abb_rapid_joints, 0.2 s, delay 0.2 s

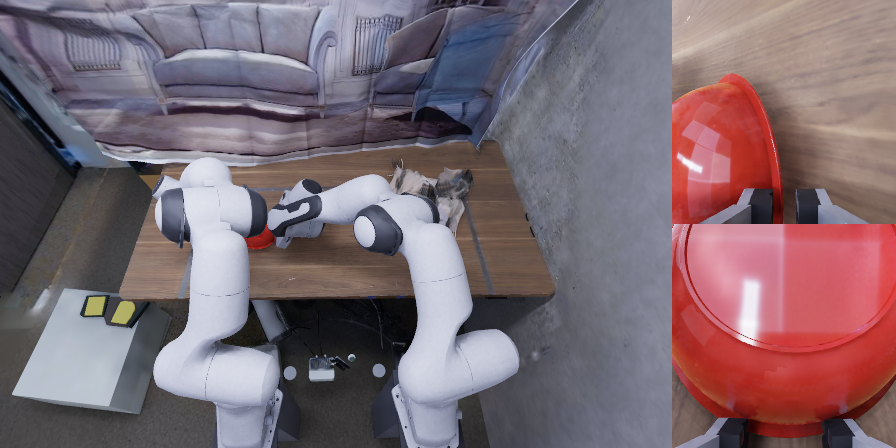R joints 14 56 26 -95 14 162 -31, 558 204 23, 0 49 -87, 100 0 0, 38. L joints -10 43 34 -108 -63 112 -74, 557 373 58, 1 -57 -82, 0 82 -57, 12. Camera -163 11 1124, 56 -2 -83, -3 -100 0
T_ROB_R: MoveAbsJ [13.7,56.3,26.2,-95.0,14.2,161.8,-31.3], vmax, fine, tool0;
T_ROB_R: g_MoveTo 38.1;
T_ROB_L: MoveAbsJ [-10.4,43.4,34.2,-108.0,-62.6,111.6,-73.6], vmax, fine, tool0;
T_ROB_L: g_MoveTo 11.7;

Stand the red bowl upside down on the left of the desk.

T_ROB_R: MoveAbsJ [14.4,57.1,26.5,-94.0,14.2,162.0,-31.2], vmax, fine, tool0;
T_ROB_R: g_MoveTo 39.7;
T_ROB_L: MoveAbsJ [-18.8,45.4,36.5,-111.9,-60.7,127.1,-77.0], vmax, fine, tool0;
T_ROB_L: g_MoveTo 15.0;
